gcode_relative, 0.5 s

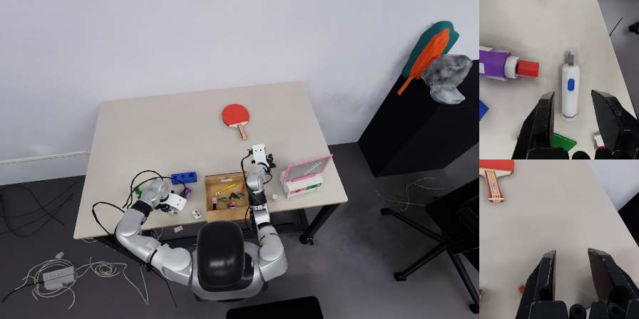R 453 -181 144, 82 -32 -47, -15 -92 36, 30. L 280 242 60, -1 1 -100, -92 39 1, 33. Camera -134 -40 1051, 54 -2 -84, -5 -100 -1

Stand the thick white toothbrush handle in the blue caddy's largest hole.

T1 G91 G1 X-20.6 Y2.9 Z-20.9 A-1.5 B-1.3 C12.4 S30.3
T2 G91 G1 X0.0 Y0.0 Z0.0 A0.0 B0.0 C0.0 S34.0
